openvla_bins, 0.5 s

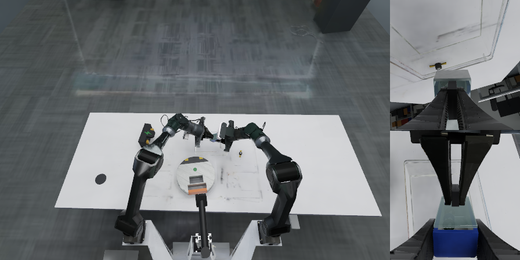R 129 38 1070, -56 14 81, 20 -93 30, 36. L 80 35 1090, 77 34 54, 20 -93 31, 8. Camera 1059, -2 -53 -85

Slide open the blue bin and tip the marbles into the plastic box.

128 128 128 128 128 128 0 125 129 132 128 128 128 0
